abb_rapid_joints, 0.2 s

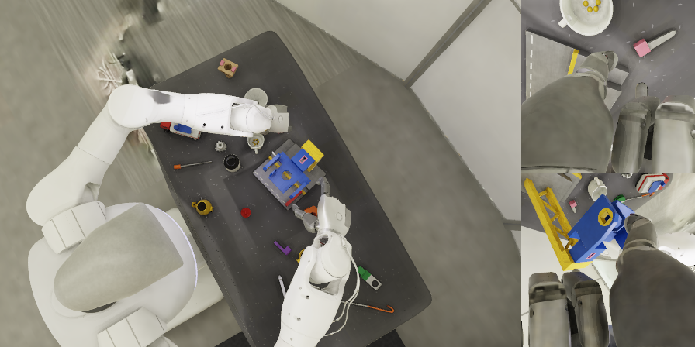R joints 104 -44 -6 82 -67 26 -1, 543 -73 314, -11 47 -88, -97 -24 -1, 83, tips -59 -50 198, -58 -146 197, -23 -77 97, -4 -81 91, 15 -88 82. L joints 96 -31 -25 65 -95 24 -6, 598 197 109, 0 22 -97, 98 -20 -4, 41, tips -46 74 199, -46 125 198, -21 75 100, -1 76 94, 18 83 84. Camera 385 -87 1322, 8 14 -99, 87 -50 0
T_ROB_R: MoveAbsJ [103.7,-44.4,-5.6,82.0,-67.3,25.9,-1.4], vmax, fine, tool0;
T_ROB_R: g_MoveTo 82.6;
T_ROB_R: Set_thumb [-58.9,-50.4,198.4];
T_ROB_R: Set_index [-57.9,-146.4,196.9];
T_ROB_R: Set_middle [-23.1,-77.5,96.7];
T_ROB_R: Set_ring [-3.6,-80.5,90.8];
T_ROB_R: Set_little [15.5,-87.7,82.0];
T_ROB_L: MoveAbsJ [96.2,-31.3,-25.0,65.1,-95.1,24.4,-5.8], vmax, fine, tool0;
T_ROB_L: g_MoveTo 41.1;
T_ROB_L: Set_thumb [-46.2,73.5,198.5];
T_ROB_L: Set_index [-45.6,124.8,198.4];
T_ROB_L: Set_middle [-20.6,75.4,100.5];
T_ROB_L: Set_ring [-1.0,76.1,94.2];
T_ROB_L: Set_little [18.2,82.8,84.5];

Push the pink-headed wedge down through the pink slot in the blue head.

T_ROB_R: g_MoveTo 84.8;
T_ROB_R: Set_index [-57.9,-146.3,196.9];
T_ROB_L: MoveAbsJ [91.8,-21.3,-30.5,55.8,-104.4,18.6,-6.5], vmax, fine, tool0;
T_ROB_L: g_MoveTo 40.6;
